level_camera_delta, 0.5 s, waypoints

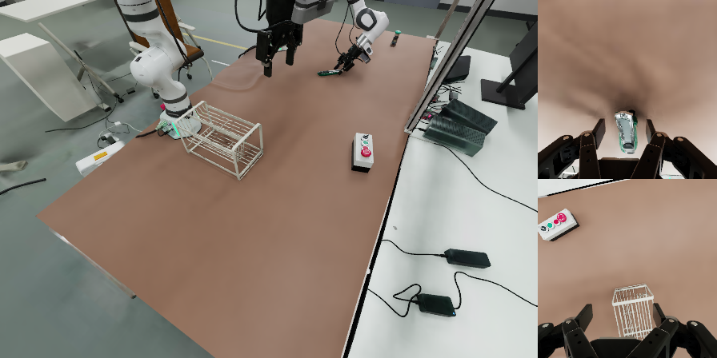R 22 304 584, -5 100 -3, -65 -6 -75, 88. L 432 741 1410, -61 79 -11, 19 1 -98, 62. Camera 757, -1 80 59, 100 1 0

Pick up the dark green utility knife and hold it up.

L499502498499500499438
